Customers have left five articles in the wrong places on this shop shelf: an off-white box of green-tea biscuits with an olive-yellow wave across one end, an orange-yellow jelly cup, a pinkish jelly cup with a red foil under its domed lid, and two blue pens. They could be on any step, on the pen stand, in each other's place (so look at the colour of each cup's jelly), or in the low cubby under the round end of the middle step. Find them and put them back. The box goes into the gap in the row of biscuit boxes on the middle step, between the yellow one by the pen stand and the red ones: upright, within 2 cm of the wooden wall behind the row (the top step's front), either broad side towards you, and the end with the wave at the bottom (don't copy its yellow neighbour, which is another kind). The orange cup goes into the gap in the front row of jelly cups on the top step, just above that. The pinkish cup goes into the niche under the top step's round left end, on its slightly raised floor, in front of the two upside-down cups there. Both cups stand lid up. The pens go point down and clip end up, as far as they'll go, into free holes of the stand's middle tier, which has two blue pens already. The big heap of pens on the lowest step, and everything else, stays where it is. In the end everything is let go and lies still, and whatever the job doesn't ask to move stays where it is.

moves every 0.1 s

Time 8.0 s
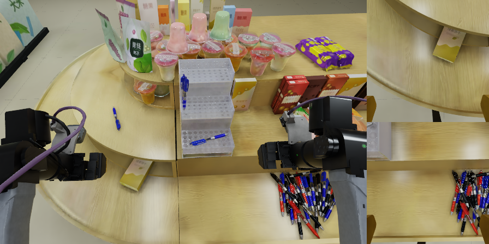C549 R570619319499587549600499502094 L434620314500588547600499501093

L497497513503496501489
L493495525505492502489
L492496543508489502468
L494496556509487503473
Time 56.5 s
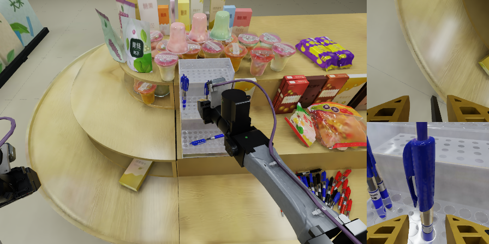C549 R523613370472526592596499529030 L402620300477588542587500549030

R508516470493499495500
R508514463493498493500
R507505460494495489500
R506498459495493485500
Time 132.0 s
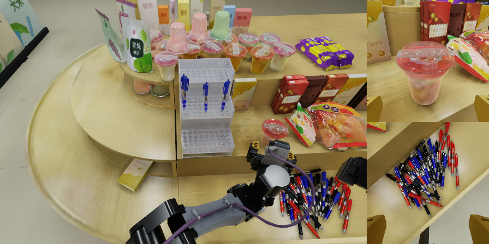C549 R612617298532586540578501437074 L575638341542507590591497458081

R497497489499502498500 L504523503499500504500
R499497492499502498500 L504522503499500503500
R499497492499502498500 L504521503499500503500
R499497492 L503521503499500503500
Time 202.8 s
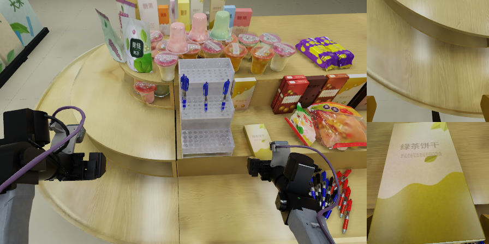C549 R576656339500550587600500499093 L434620314500588548600499501093

R500498501
R500498501
R500498501
R500497502
R500497502
R500497502
R500497502
R500497502
R500497502
R500497502
R501497502
R500497502
R500498502
R500497502
R500497502
R501498502
R502494494497500499500
R503491487493501499500
R503483488488501498500
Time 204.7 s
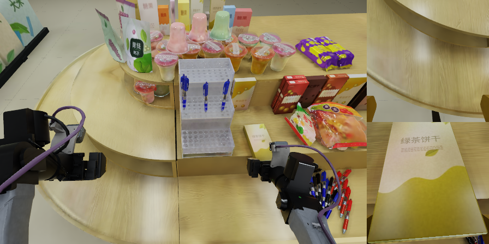C549 R575655338500554584600501499093 L434620314500588548600499501093

R503475491487501497500
R503479498482501497500
R501493502476500498500
R497506513468499498500
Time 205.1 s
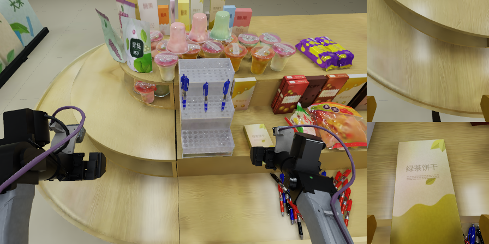C549 R576644342500563578600500500093 L434620314500588548600499501093

R495510519463498498500
R494507523465497498500
R495504521467497498500
R497507513471497497500
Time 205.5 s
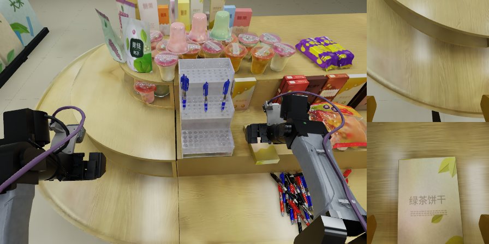C549 R574642356497580560600501503093 L434620314500588548600499501093

R498508509474497497500
R498513502478498498500
R499515500482498498500
R500515494485499498500
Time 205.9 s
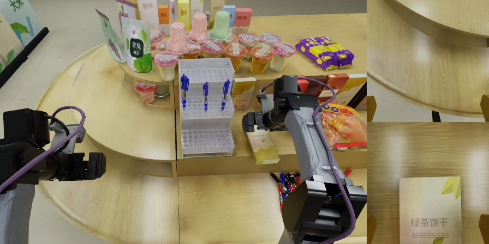C549 R573641365497588547600501505093 L434620314500588548600499501093

R501513493489499498500
R502510491491499498500
R502508491493499498500
R502507492494499498500
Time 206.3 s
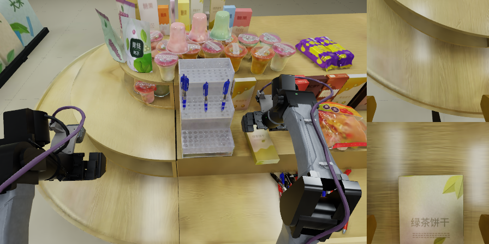C549 R573643365497590543600501506093 L434620314500588548600499501093

R502508493494499499500
R502508496496499498500
R502508500497499498500
R502508500497499498500
R502508500497499498500
R503508500497499498500
R503507500498499498500
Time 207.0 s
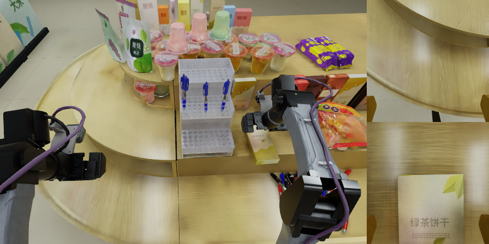C549 R573643365497591542600501506093 L434620314500588548600499501093

R502506500
R502504499
R502504499
R502504499
R502504499
R502504499
R502504499
R502504499
R502504499
R502504499
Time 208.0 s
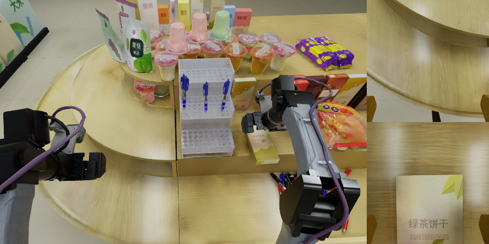C549 R573644365497591542600500507093 L434620314500588548600499501093

R501504499
R501504499
R500504499
R500510497492502500500
R500516494486503501500
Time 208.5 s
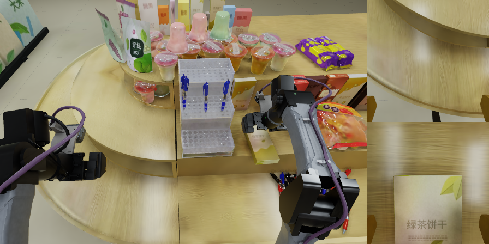C549 R573645365498591540600499507093 L434620314500588548600499501093

R500521500484503500500
R499522501484503500500
R498522499486503500500
R498521495488503501500
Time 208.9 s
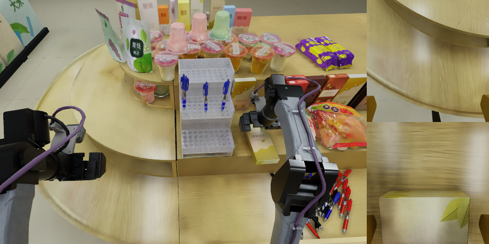C549 R574652370499595530600499507093 L434620314500588548600499501093

R498516491490503501500
R499510491492503501500
R499504493494503501500
R499501493495503501500
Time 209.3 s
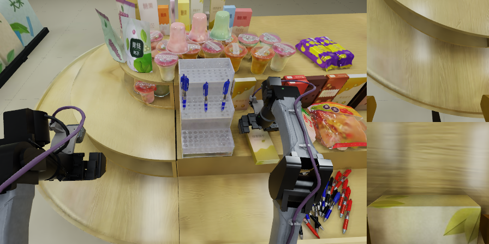C549 R574655370499597526600499507093 L434620314500588548600499501093

R499500495497502500500
R498499496499500500500
R498499496
R498499495
R499499495
R499499495
R499499495
R499499495
R499499495
R499499495
R499499495
R499499495
R499499495
R499499496
R499499496
R499499496
R499499496
R499499496
R499499496
R499499496
R499499496
R499499496
R499500498
R500500500500500500500
R500500501500500500494
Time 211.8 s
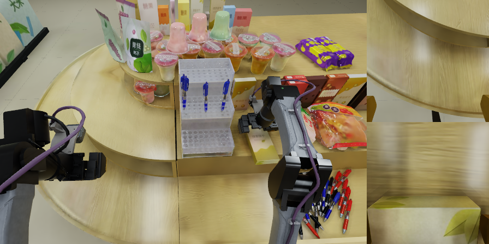C549 R574655370499597526600499507092 L434620314500588548600499501093

R500500501500500500494
R500500500500500500488
R500500500500500500488
R500500500500500500488
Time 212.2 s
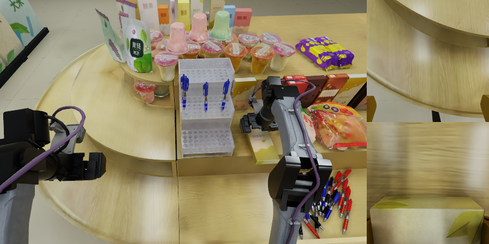C549 R574655370499597526600499507078 L434620314500588548600499501093

R500500499500500500488
R500500499500500500488
R500500499500500500488
R500501499500500500494
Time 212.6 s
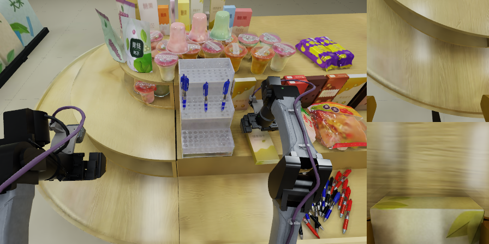C549 R574655370499597526600499507075 L434620314500588548600499501093

R500500500500500500494
R500500500500500500494
R500500500500500500504
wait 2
R500480501507500502500
R500460502514500503500
R500446505521501504500
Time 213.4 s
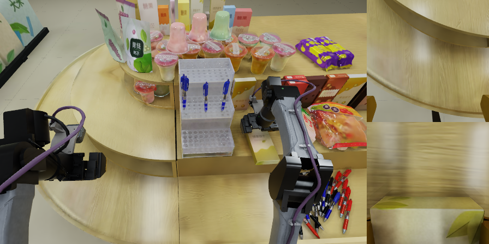C549 R573654370499596527600499507075 L434620314500588548600499501093

R500433508527502504500
R501419512536503504500
R504413515542503505500
R508412514547504505500
